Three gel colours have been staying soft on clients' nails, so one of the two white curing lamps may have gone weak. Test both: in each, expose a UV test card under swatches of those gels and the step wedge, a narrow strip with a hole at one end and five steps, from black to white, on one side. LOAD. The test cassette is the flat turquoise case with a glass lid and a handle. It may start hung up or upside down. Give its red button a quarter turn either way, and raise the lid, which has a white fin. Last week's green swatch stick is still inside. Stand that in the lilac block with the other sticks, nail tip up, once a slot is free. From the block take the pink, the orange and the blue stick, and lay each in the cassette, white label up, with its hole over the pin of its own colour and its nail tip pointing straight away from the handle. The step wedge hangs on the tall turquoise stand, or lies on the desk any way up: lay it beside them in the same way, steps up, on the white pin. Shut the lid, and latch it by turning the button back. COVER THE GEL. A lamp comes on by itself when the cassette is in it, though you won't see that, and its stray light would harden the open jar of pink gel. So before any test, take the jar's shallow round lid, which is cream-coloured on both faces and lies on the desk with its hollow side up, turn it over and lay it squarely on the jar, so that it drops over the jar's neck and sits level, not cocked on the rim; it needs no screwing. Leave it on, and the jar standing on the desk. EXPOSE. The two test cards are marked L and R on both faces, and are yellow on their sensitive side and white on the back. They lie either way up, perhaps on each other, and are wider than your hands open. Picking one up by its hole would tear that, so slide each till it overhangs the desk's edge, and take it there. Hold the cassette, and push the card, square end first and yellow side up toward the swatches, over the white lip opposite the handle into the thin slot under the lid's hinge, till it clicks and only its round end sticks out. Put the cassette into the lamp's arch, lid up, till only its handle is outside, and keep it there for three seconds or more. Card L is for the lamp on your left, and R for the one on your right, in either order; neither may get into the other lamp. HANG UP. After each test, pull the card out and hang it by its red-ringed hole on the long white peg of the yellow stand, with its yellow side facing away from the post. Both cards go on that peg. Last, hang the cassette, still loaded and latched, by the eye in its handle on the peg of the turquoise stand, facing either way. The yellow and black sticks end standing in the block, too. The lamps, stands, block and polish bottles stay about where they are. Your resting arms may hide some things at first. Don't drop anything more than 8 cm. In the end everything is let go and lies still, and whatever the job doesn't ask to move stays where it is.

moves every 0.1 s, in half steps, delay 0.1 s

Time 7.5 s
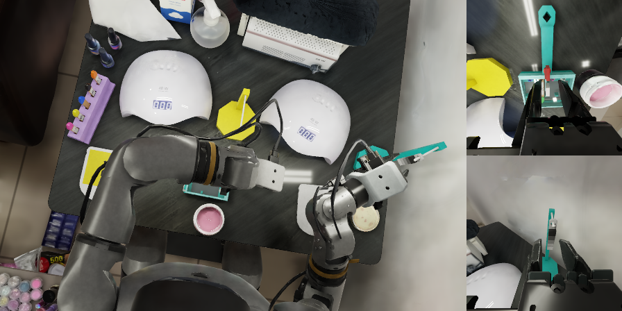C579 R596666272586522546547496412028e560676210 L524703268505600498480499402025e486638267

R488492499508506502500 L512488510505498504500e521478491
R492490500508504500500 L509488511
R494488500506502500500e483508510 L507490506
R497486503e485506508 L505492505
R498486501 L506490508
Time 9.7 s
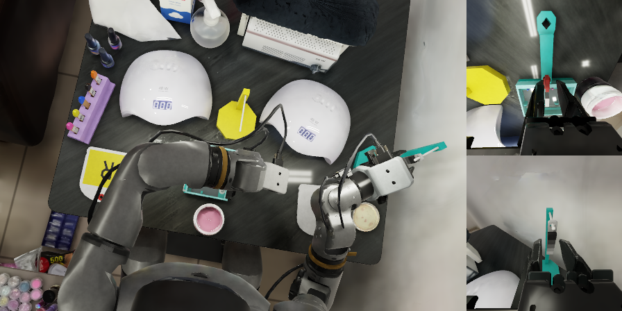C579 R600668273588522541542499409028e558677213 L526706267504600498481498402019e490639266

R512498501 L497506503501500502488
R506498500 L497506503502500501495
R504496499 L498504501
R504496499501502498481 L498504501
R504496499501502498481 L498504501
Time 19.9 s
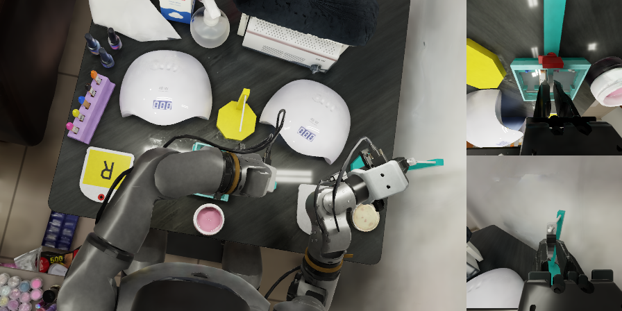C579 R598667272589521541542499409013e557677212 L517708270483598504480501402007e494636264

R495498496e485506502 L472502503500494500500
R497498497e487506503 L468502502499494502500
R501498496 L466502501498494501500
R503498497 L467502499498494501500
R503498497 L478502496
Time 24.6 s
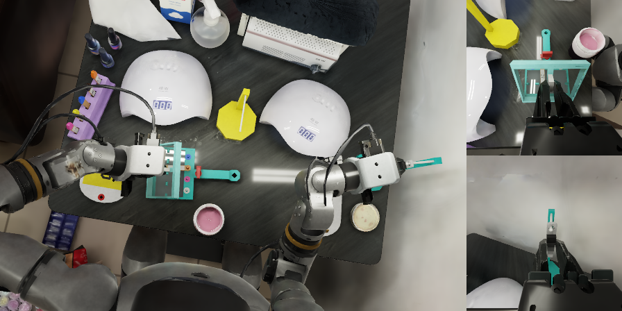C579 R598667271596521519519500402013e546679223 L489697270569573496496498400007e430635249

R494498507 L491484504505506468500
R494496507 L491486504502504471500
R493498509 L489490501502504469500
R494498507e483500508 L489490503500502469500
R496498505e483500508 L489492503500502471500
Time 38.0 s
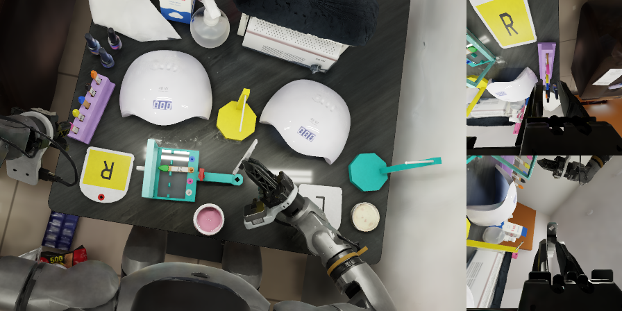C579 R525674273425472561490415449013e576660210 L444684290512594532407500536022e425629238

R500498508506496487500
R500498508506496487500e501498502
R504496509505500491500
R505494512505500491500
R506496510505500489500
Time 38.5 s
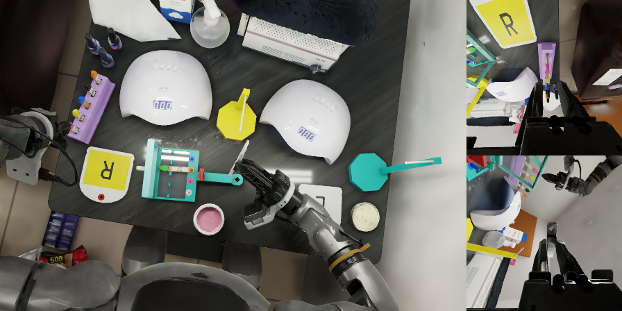C579 R522676272419479555485416447013e577659211 L444684290512594532407500536022e425629238

R502496509506498487500
R502496509506498487500
R500496508506498487500
R502496509505498489500
R501496511505498489500
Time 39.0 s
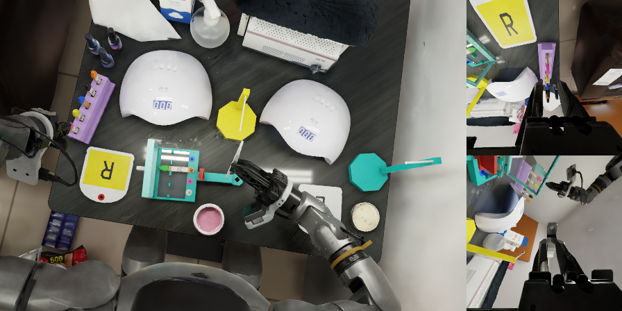C579 R520677272415486551481418446013e577658212 L444684290512594532407500536022e425629238

R505494512505500491500
R507492510505502495500
R509490511505504497500
R509490511504504499500
R511490511504504499500
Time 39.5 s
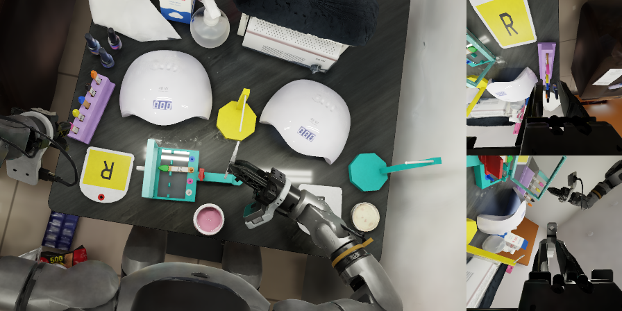C579 R519678272414489549479419445013e578658213 L444684290512594532407500536022e425629238

R511490513504504499500
R509490511
R508492508
R505496505
hold
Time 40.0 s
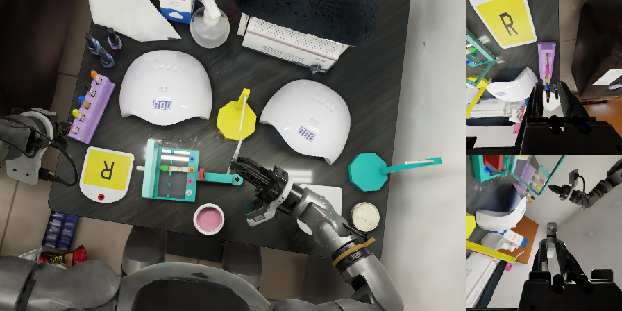C579 R521677273414489550477420444013e578657213 L444684290512594532407500536022e425629238

hold
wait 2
R488506497501492488500
R478514496503486476500
R479516494503486476500
R478522490501484473500
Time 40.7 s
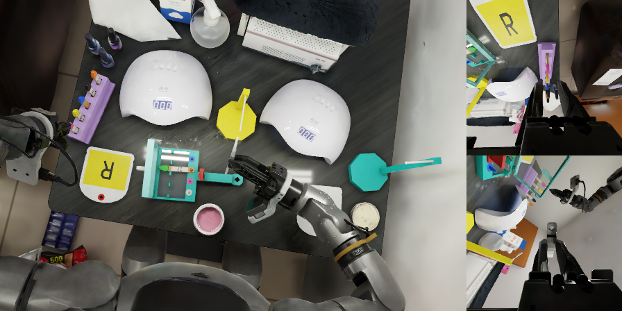C579 R519676274412493548475423442013e578657215 L444684290512594532407500536022e425629238

R475524491503482468500
R479520492503486474500
R480522490501486473500
R478526490502484469500
R480520490503484474500
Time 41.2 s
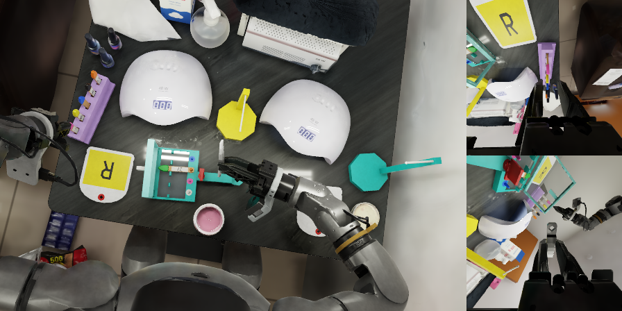C579 R514680273408511536466431436013e578654219 L444684290512594532407500536022e425629238

R480524488504484472500
R478526490505482468500
R482520491503486476500
R482522489503486474500
R480524490504484470500
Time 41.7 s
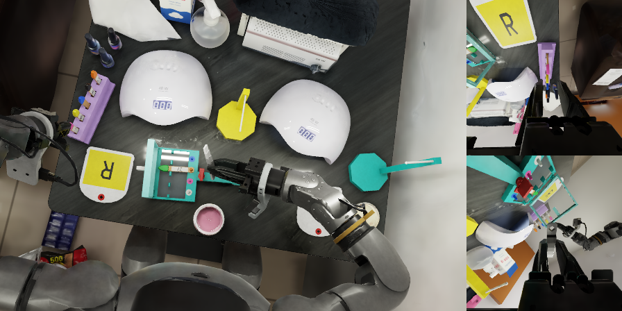C579 R510684271408529526461440430013e578652225 L444684290512594532407500536022e425629238

R481520493505484474500
R484524489503484474500e493480533
R482526489505484468500e489476539
R486522490503486476500
R487526486501486475500
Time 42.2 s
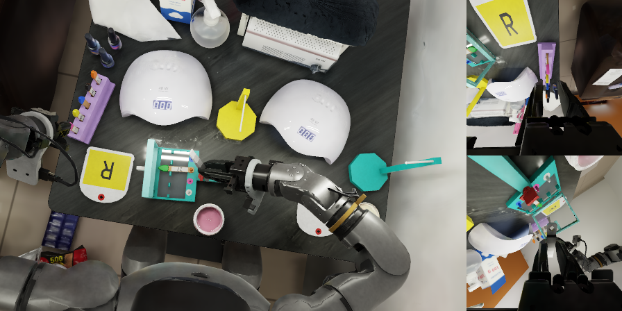C579 R506687270413547516460453422013e576648232 L444684290512594532407500536022e425629238

R484528489504484470500
R487520494507486475500
R488524490508486473500
R488526492509484467500e476478541
R490518493507486475500e480476536
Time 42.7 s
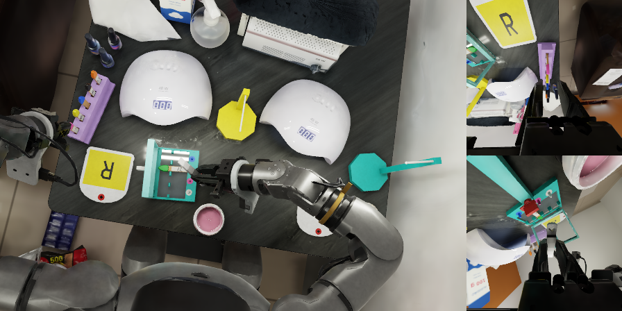C579 R503692268422562509461463416013e572647238 L444684290512594532407500536022e425629238

R493522490505486474500
R489528487504484470500
R491520493505486474500
R495520495505488474500
R497520497507488475500
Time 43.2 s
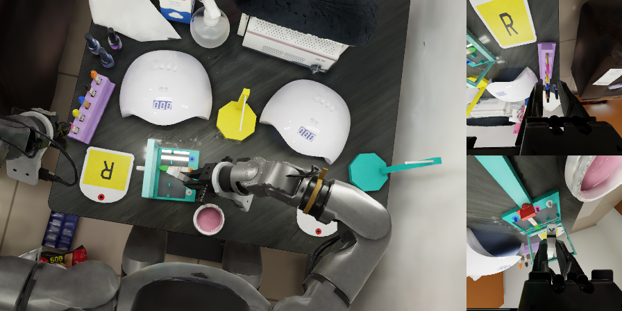C579 R500696265435576503466474410013e566643246 L444684290512594532407500536022e425629238

R493518496509486475500
R498518499509488475500e465476528
R496516499508488477500e463474527
R497518497506488477500
R497516495505492483500
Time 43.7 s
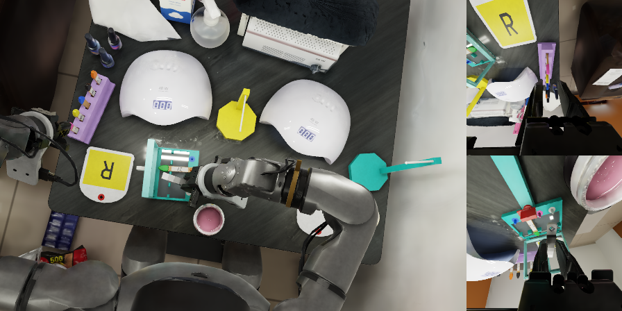C579 R498699263449586501473485405013e559639251 L444684290512594532407500536022e425629238

R500512500507492483500
R499510502507492483500
R498510501507492483500
R499510502507492483500
R499510504506494485500
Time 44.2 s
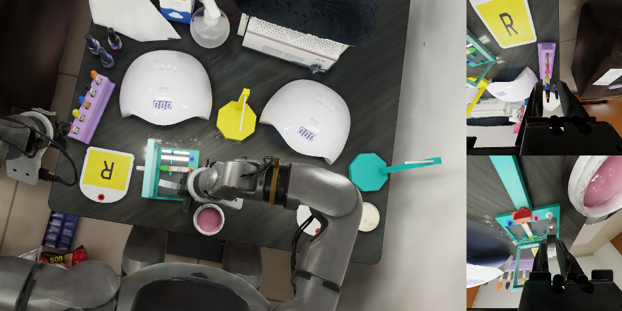C579 R497701261459591499479490403013e553638254 L444684290512594532407500536022e425629238

R499508504508492486500
R499508504508492486500
R499508504508492486500
R499508504508494486500
R501506504508496488500e475486508
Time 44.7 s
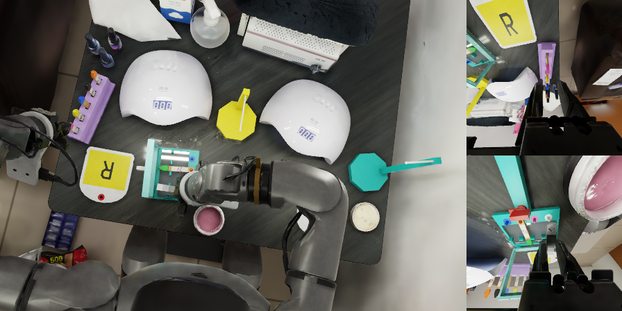C579 R496703260468595500485495401013e547638256 L444684290512594532407500536022e425629238

R499506504506494487500e473486507
R499508502506494487500
R498510501506492485500
R501506504508494488500
R502504507507496491500
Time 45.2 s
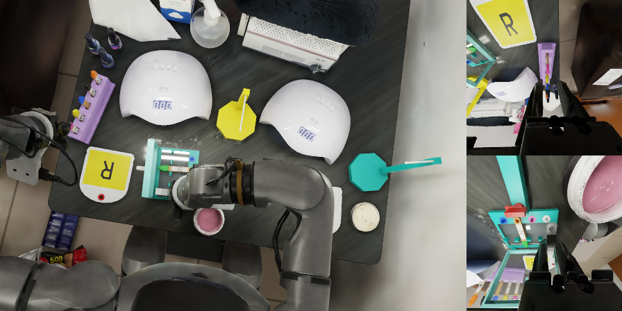C579 R495704259476597501490498401013e541636257 L444684290512594532407500536022e425629238

R504502509505500497500
R502500509
R499500510
R499500510
R500500508
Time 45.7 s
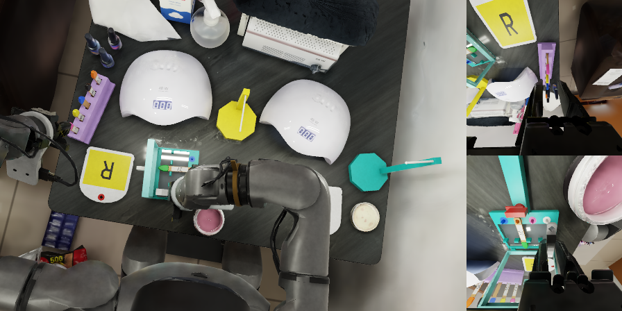C579 R495705259479598502491500400013e540636257 L444684290512594532407500536022e425629238

R499500504
hold
hold
R499502502
R499506504
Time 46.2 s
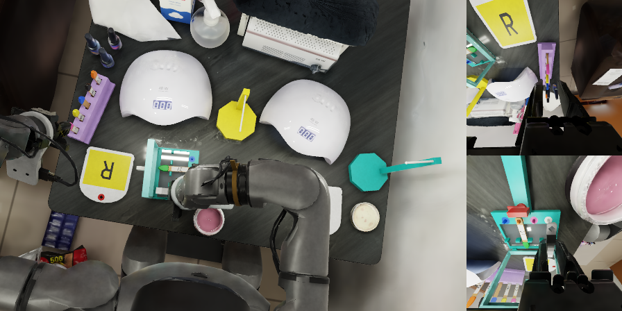C579 R495705259479598503491501400013e540636257 L444684290512594532407500536022e425629238

R498510501499498502500
R498510501
R498512499
R498512499499500502500
R499514498
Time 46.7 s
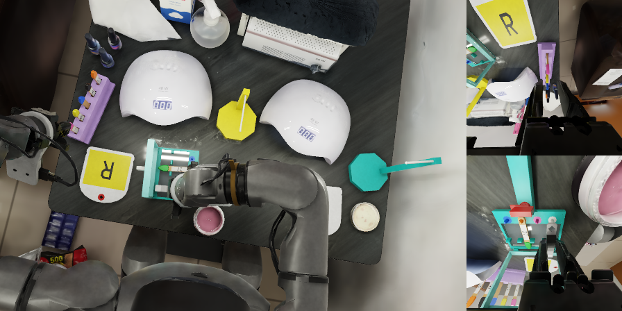C579 R495706261478598504492502400013e539637257 L444684290512594532407500536022e425629238

R501512498499500504500
R501508498
R501504498
R501504496
R501504496
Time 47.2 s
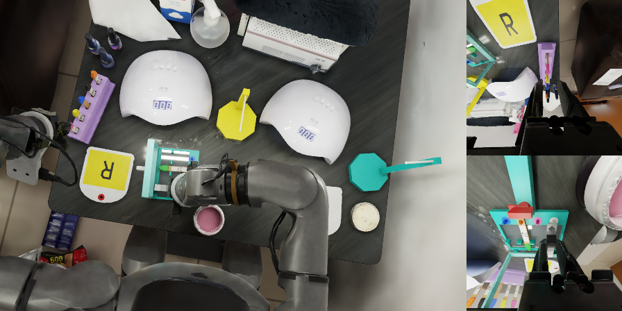C579 R494708261477597505492503400013e540638257 L444684290512594532407500536022e425629238

R503504497
hold
hold
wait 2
L500508500502498501500
L501514502
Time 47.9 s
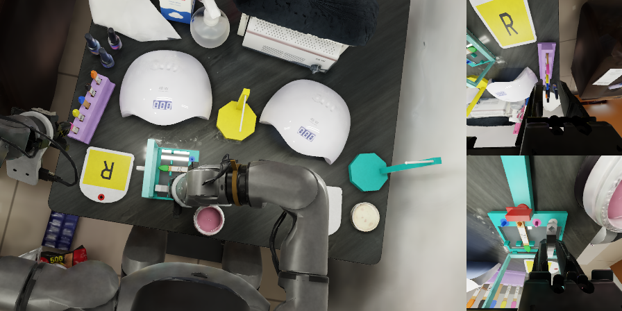C579 R495708261477597504492502400013e540639257 L443684290512594532407500536022e425630239

R501500498 L501520502501496502500
L502520499
L503520497498496499500
Re493490502 L503518497
R499500498498500499500e493488502 L502516499499496498500
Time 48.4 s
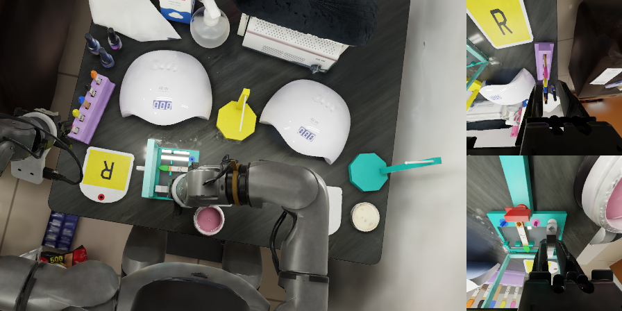C579 R495708261477597504492502400013e540638257 L443687291509594534406497534022e425631239

L502516499
L503516497498496499500
L503516497
L503514497
R501500498 L502514499
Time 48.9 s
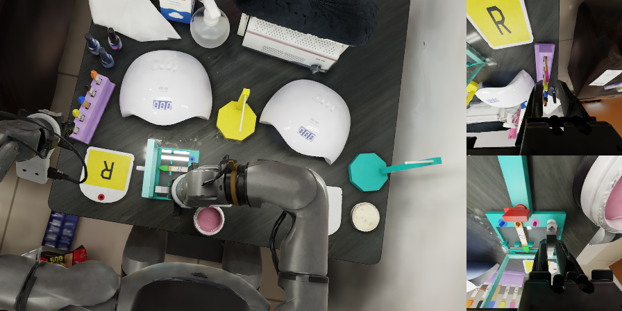C579 R495708260477597503492501400013e540638257 L443690291508593535405497532022e425632239

L501514498
R501500498499498498500 L500514500
L498510499
L498510499
L496512501
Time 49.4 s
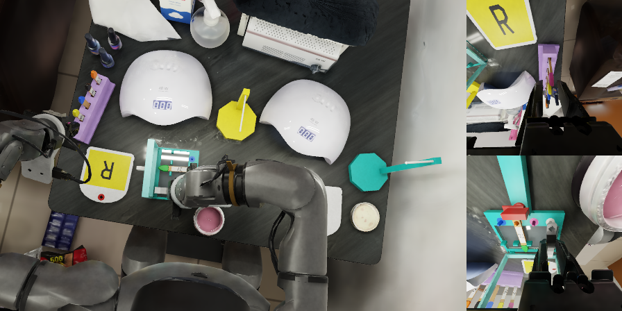C579 R494708260477597502493501400013e539637257 L445692291510594534405499532022e426633240

L496512501
L494510500
L494508498
L494508498499498502483
L496506499499498502483
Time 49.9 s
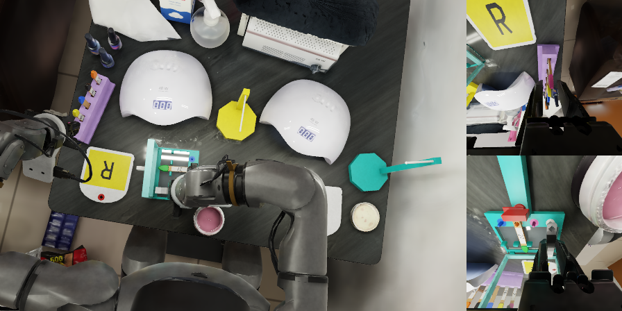C579 R495708260478597502493501400013e539637257 L445693292510594534405499532017e426634241

L497504497499498502494
L497504497
L497504497
L497504497
L497504497498498499506
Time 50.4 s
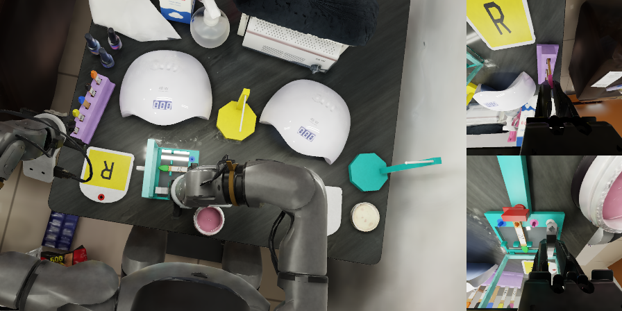C579 R495708260478597502493501400013e539637257 L445693292509593534405498532005e426634241

L497504497
L497504497
L497504497
L497504497
L497504497
L497504497
L497502497
L497502497
L497504497
L497504497
L499502498
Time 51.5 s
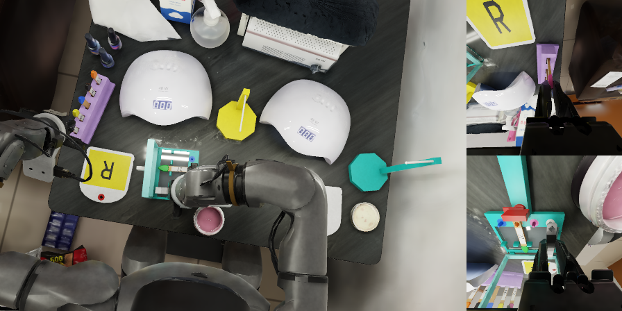C579 R495708260478597502493501400013e539637257 L445693292510593534405498531005e426634241

L499502496
R500502500501502502500 L499496498
L497490497
L499488498
R501504498 L498482499
R501504498 L498478499
R500504500 L499476502
R500504500 L501476504
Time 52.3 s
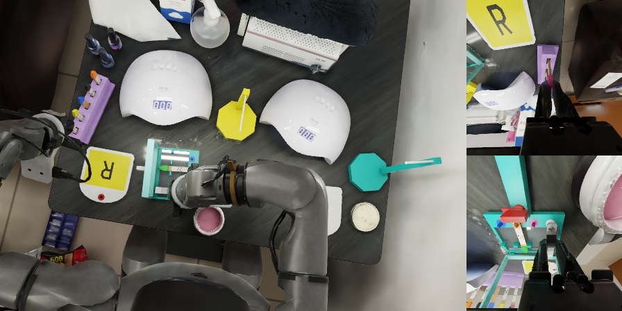C579 R495709260477597503492501400013e539637257 L444692291509594533405498531005e426633240

L501480504
L501480504
R500504500 L501478504
R500504500 L501478504
R501504498 L500478506
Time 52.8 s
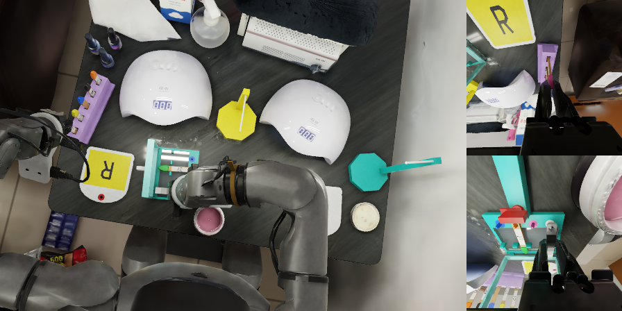C579 R495709260477597503492501400013e539638257 L444690291509594533405498531005e426632240

L502478507
R501502498e496492501 L502476507
R500504500e496490501 L507476506
L510478507505502497500
R500502500 L509482507505502497500
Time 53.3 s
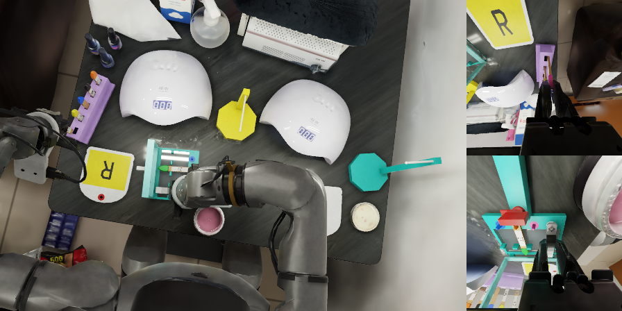C579 R495710260477597503492502400013e539637257 L443688291507594532405497531005e426631240

R500504500 L509484507505502495500
R500504500500500500514 L510486507504502495500
R499502502500500500506 L512486508504502495500
L512488508504502495500
L509492505
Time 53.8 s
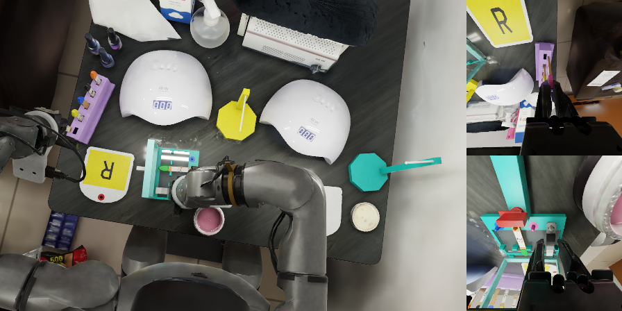C579 R495710260477597503492501400021e539637257 L443687291507594533405496530005e426631240

L505494504
L503496503
hold
hold
hold
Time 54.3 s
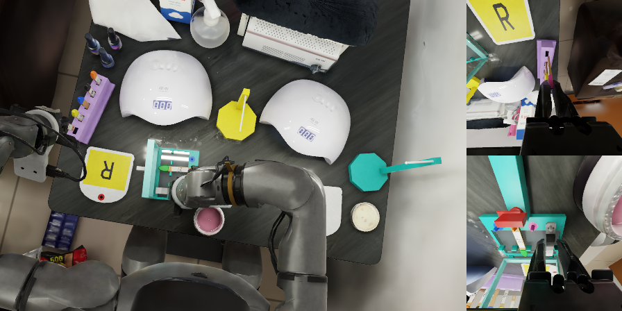C579 R495711260477597503492501400019e539637257 L444686292509594534405498531005e426631240

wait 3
R500494500
R500488500
R501482498
R501478498
R501474498
R501470498
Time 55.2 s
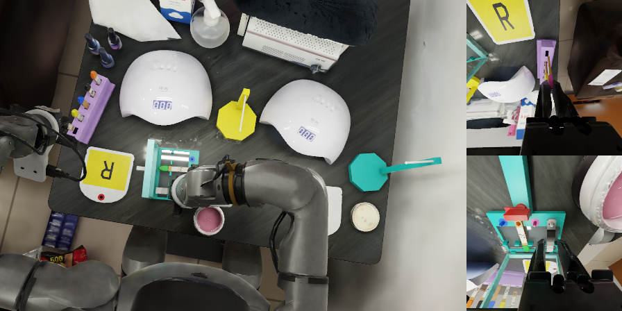C579 R495708260477597503492501400019e539635258 L444686292509594534405498531005e426631240

R506470500495506511500
R512472501488510520500
R508480500491508518500
R503486497491506516500 L509492496499500498500
R503486497491506516500 L519486493498498493500
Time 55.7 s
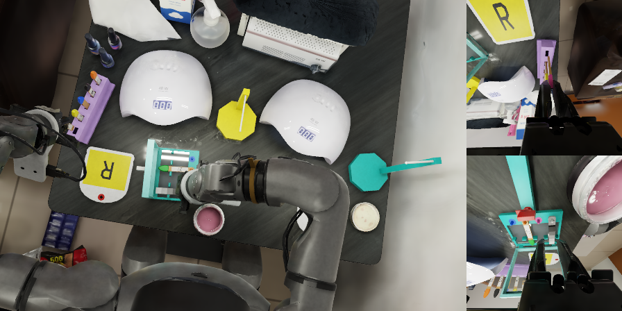C579 R497702261471596501487497401019e545632257 L444686292509594534405498531005e426631240

R508486500491508518500 L524482488496498491500
R506486500493506519500 L523482486495498488500
R504486499493506517500 L523480486495498488500
R502488499494506515500 L525482486495498488500
R504488499494506515500 L525482484495498488500
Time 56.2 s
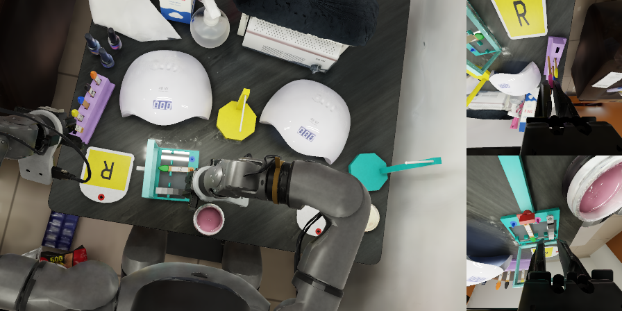C579 R499699261459591497482488402019e554632254 L449681290516593532404506529005e426630239

R504488499494506513500 L525480484495498488500
R504488499494504513500 L525480484493498488500
R502490499494504513500 L525482486494498490500
R504490499494504513500 L525484486493498490500
R504490499494506513500 L525484486493498488500
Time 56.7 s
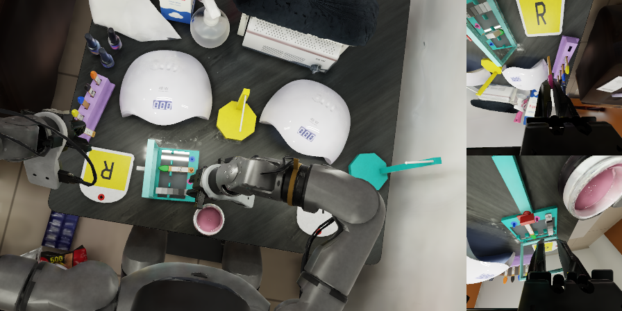C579 R501697262451587495479482404019e559632252 L454677288523593530405515527005e426629239

R506490500494506513500 L526486482492498485500
R506490500496506513500e518492488 L526486482491498487500
R506488502496504513500e516490488 L525484484493498488500
R507490498495504511500 L525486484493498488500
R506490500495506511500 L526490482491498487500
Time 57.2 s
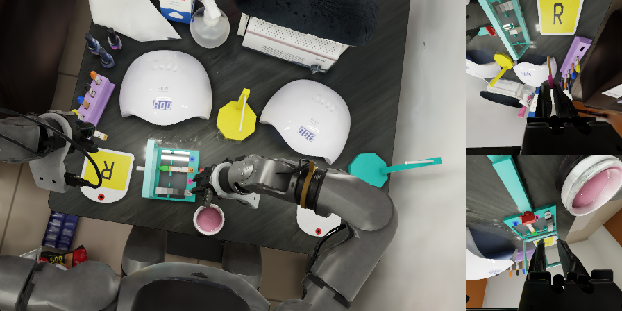C579 R503695262444582495477478405019e563631250 L459673286530591528406524524005e426628239

R508492500494506513500 L527488485491498487500
R509492498492506512500 L530486483489498487500
R508492500494506513500 L532486484489498487500
R508492500494506513500 L534488482490500485500
R508492500495506511500 L530490483489500487500
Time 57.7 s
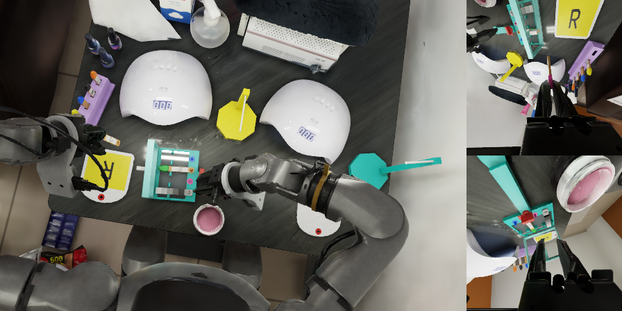C579 R504693262436576493475471408019e567631247 L465669283539589524408534521005e426628239

R508490502497504512500 L532494484487500486500
R510490503496506513500 L533496484485498487500
R510490503496506515500 L536500483485498487500
R509488505496506515500e510494488 L536498483485500487500
R509488505496506515500e509492490 L534500482485500487500
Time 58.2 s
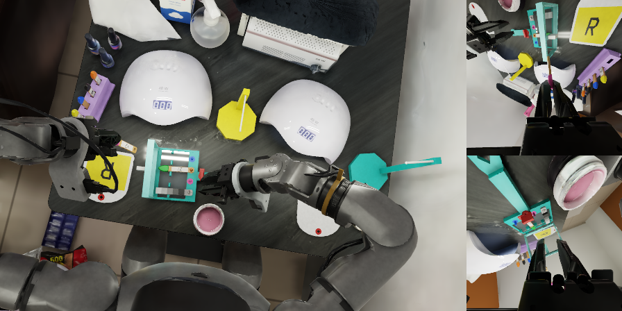C579 R507691262429570493474465410019e570632243 L472667280547587517412544517005e426628240

R510494503495506511500 L527500487489500489500
R508494502495506511504 L524506488488498492500
R508494502495506511500 L528514487486500492500
R512492503494506513500 L531520486483500493500
R511492505494506513500 L531520486483500493500
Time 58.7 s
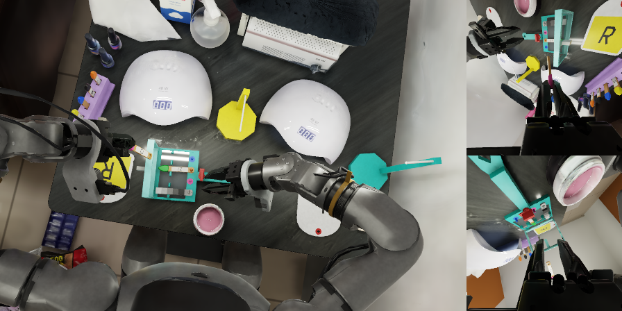C579 R508689263423563494475461412022e572631242 L478667278553584511415551513005e427630242

R511492505496506513500 L529520485483498493500
R511492505496506513500 L529520485481498493500
R509492505497504512500 L527522485483500495500
R509494507497504512500 L527526485482500497500
R509494507499504512500 L525528484484500498500
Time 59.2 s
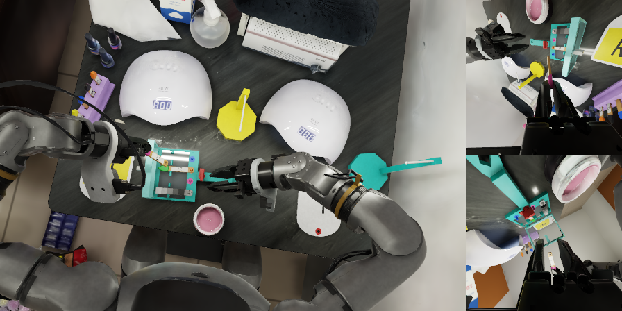C579 R511688264417556494476456414022e573632240 L484671277557582503418556507005e428633246

R510494507499504510500 L525528486484500498500
R509492507499504510500e501496498 L525526486484500498500
R509494507499504510500 L525526486484500498500
R511496505497504510500 L522526488484498498500
R507496504498504508500 L515520490488500497500
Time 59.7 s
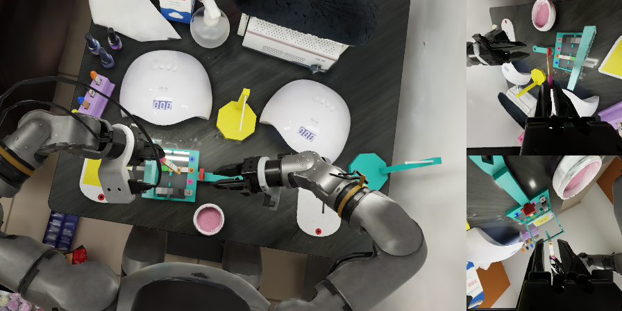C579 R512687265413550495478454414022e574633239 L490676274558581495419558501005e430636250

R504500501 L516518488490500497500
L518520488490500499500
L520522489490500499500
L518522488490500499500
L515522492492500500500
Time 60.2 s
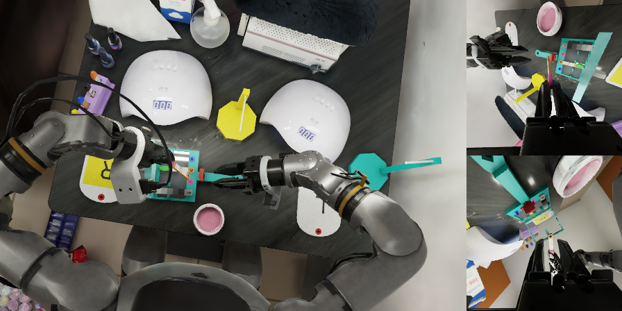C579 R513687266412548495479453414022e574633239 L494679273560579490420560496005e432639252

L515520492492500500500
L513518491492500500500
L510516493494500500500
L510516493494500500500
L508514492
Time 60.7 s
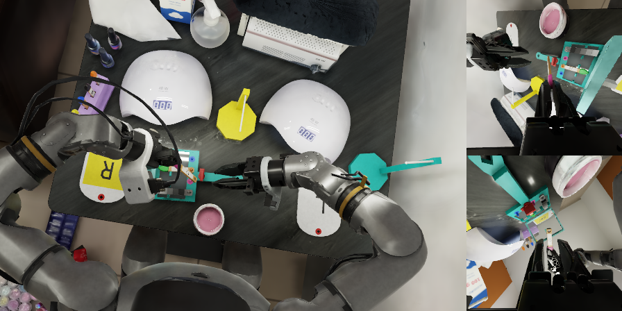C579 R513687266412548496478452415022e574633239 L497683272561578487421560492005e433642253

Re496492507 L507512491496500501500
Re494492507 L508510492496500501500
L509512490494502500500
L509512490494502498500
L508512492
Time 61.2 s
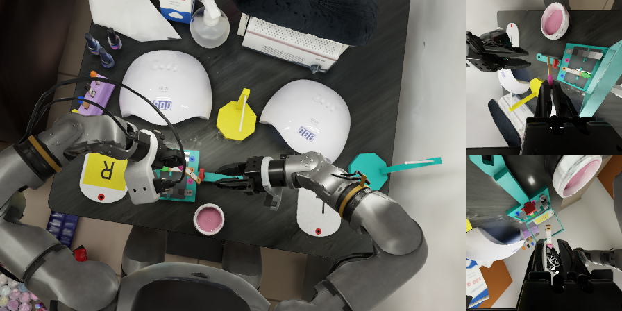C579 R513687266412548496477452415022e574632239 L498684272561578486421560490005e434643254

L509510490496502499500
L508510492
L508512492496502501500
L508512492494502500500
L508512492
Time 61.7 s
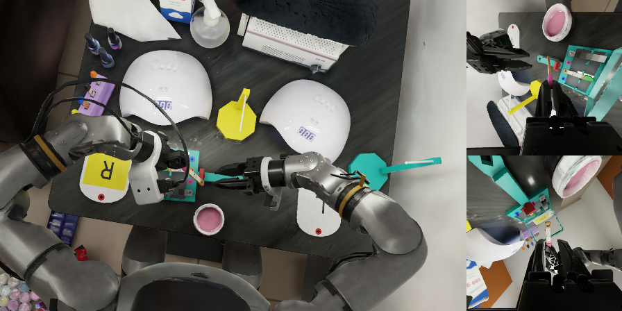C579 R513687265412548496478452415022e574632239 L500686271562577483422561488005e435645255

L507510491
L505508491
L502506492
L502504492
L502504492
